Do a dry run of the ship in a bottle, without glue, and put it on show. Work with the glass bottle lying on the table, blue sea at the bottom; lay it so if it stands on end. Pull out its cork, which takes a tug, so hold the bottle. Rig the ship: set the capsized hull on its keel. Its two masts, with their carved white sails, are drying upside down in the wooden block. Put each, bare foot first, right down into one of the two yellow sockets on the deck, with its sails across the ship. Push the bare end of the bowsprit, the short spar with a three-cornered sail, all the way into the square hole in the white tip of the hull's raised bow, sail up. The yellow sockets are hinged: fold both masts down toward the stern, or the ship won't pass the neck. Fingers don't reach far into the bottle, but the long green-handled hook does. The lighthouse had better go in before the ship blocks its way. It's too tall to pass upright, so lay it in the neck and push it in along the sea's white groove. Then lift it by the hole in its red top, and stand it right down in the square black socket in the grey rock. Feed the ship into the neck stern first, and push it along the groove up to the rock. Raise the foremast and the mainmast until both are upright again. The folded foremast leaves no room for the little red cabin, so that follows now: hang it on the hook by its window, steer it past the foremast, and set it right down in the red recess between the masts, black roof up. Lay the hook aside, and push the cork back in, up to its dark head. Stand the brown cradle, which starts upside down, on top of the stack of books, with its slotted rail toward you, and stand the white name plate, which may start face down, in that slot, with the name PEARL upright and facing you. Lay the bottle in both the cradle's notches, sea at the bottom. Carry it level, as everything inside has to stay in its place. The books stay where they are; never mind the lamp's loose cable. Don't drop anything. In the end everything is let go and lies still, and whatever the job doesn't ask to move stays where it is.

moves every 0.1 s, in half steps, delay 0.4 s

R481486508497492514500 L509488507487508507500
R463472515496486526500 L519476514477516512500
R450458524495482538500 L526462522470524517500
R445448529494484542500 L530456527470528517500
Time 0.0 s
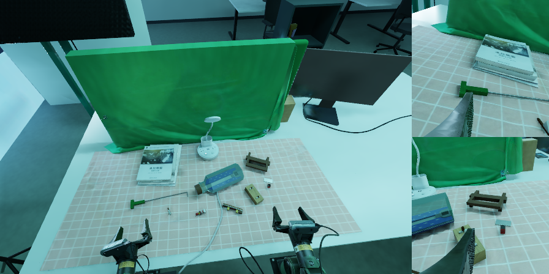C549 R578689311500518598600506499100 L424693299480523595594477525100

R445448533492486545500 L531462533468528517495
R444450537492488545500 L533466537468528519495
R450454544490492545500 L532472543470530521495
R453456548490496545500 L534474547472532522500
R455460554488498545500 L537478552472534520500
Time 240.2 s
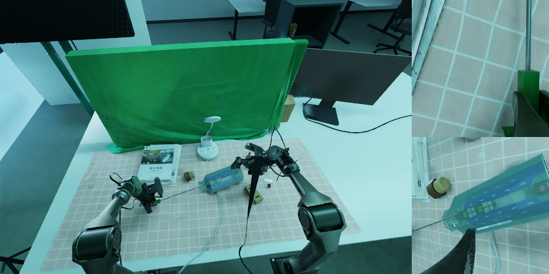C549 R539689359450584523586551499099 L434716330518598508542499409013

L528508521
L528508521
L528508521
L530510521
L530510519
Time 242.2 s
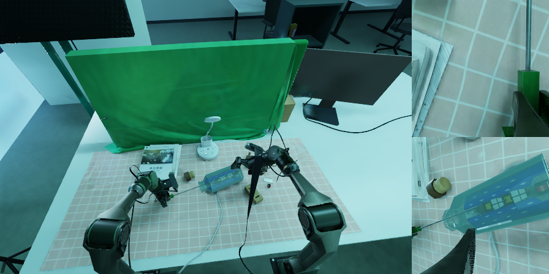C549 R539689359450584523586551499099 L449716336517598508542500409014

L501506506
L502502504
hold
hold
L492500497
L485498493
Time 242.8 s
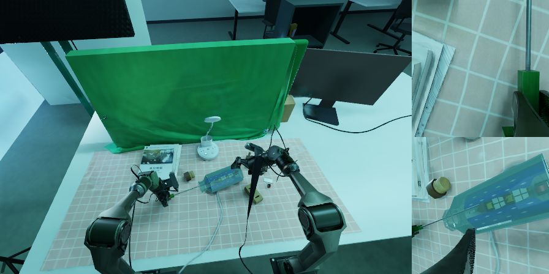C549 R539689359450584523586551499099 L450717337517598508542500409014

L477498488500496500490
L474496482500492502490
L484492472498486502490
L495490465496480504490
L501488462496478504490
L503488462496478504490
L504488460495478506490
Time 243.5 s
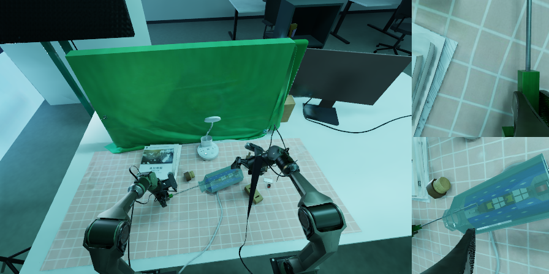C549 R539689359450584523586551499099 L448717336517598509544501410014

L506490460495478506490
L506490460495478506490
L506490460495478506490
L504490460495480506490
L504488460495480506490
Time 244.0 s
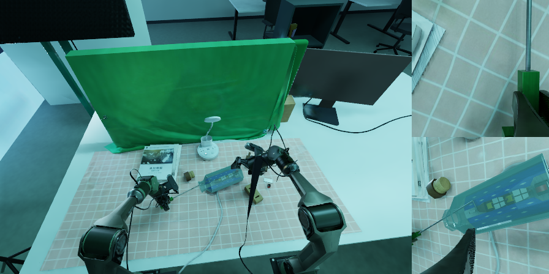C549 R539689359450584523586551499099 L450715331514599509555500417014

L506488460496478504490
L507490463496478504490
L511494467498478502490
L515496473500480500490
L514498477500482500490
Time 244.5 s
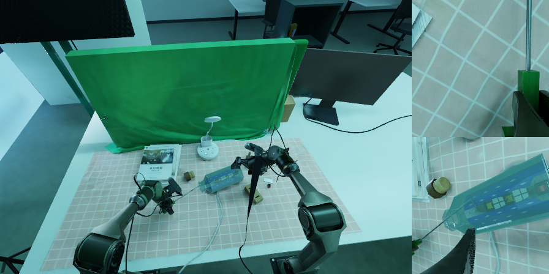C549 R539689359450584523586551499099 L453713325510599510565501424013

L514500483502484500490
L511500487502486500490
L507500489502490500490
L507500489502494500490
L505500486
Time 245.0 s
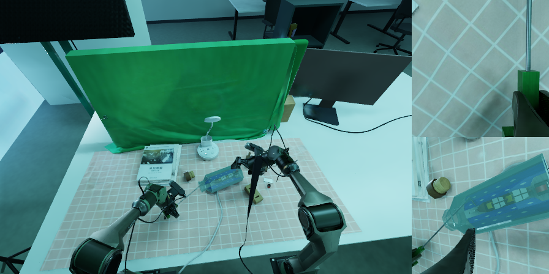C549 R539689359450584523586551499099 L458713321508599510574500433014

L505500486502496500490
L501498488
L497498490
L493498491
L493498491
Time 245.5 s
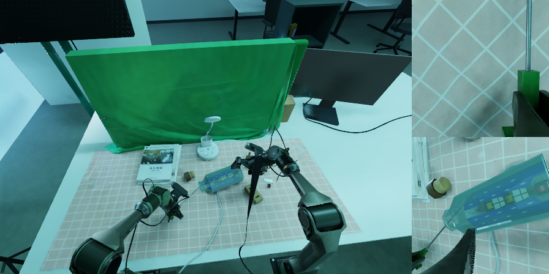C549 R539689359450584523586551499099 L461713319508599511578501437014

L491498491
L493498491
L493498493
L494500495
L496500498
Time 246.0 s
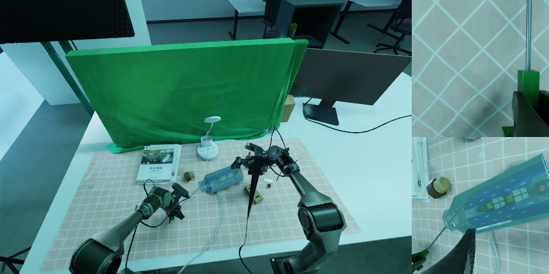C549 R539689359450584523586551499099 L462713319508599511578501438014

hold
hold
hold
L502504504502502498490
L503508510504504496490
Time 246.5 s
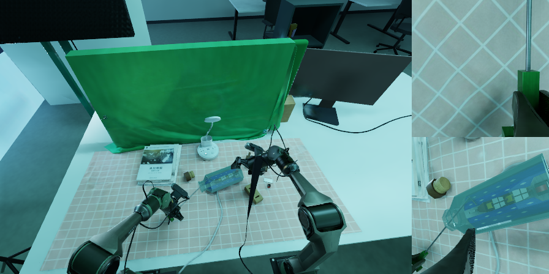C549 R539689359450584523586551499099 L461713318508599512578501438014

L502508518505508494490
L502508524504512496490
L504508524502512496490
L505508529502512496490
L507506533503510494490
L507506535505510494490
L509506535505510494490
L509506535503510494490
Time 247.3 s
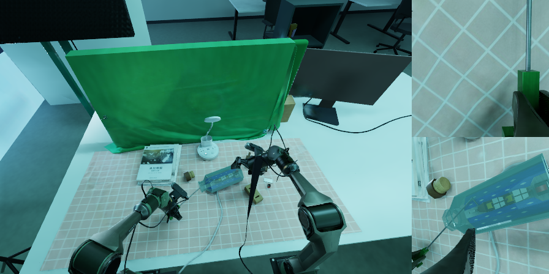C549 R539689359450584523586551499099 L460714320510599513574502433014

L511506535502510496490
L515504534500510496490
L517504532500508496490
L521502532500508496490
L521502530500508496490
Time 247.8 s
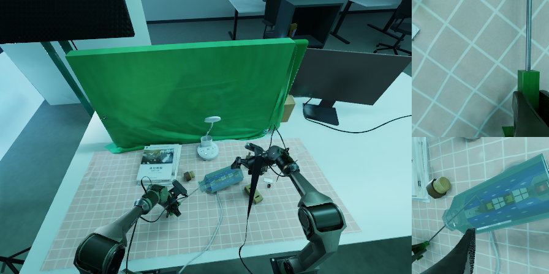C549 R539689359450584523586551499099 L460716325512598514569501428014

L522502528500510496490
L520504524498510498490
L518504522498508498490
L516504518498506498490
L517504516498506498490
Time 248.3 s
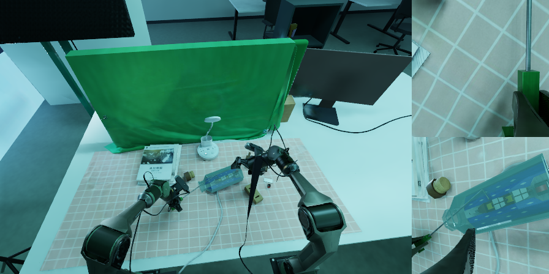C549 R539689359450584523586551499099 L462716331514598515565502424014

L517502516496506498490
L519502516496504496490
L517502512
L513504507
L510502503
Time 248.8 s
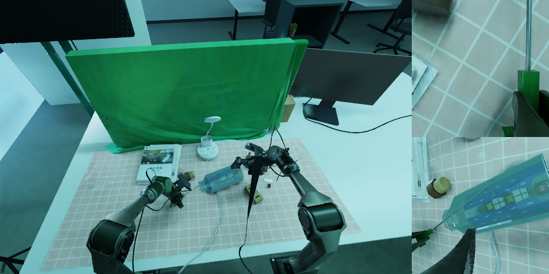C549 R539689359450584523586551499099 L464717336515598515561503421014

L508502503
L508502503
L508502503
L506502501
L504500500
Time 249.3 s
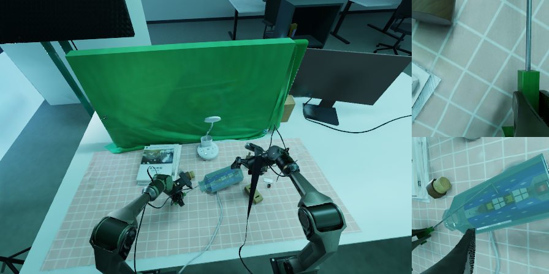C549 R539689359450584523586551499099 L465717337516598515560502420014

hold
hold
hold
hold
L498500502500506502490
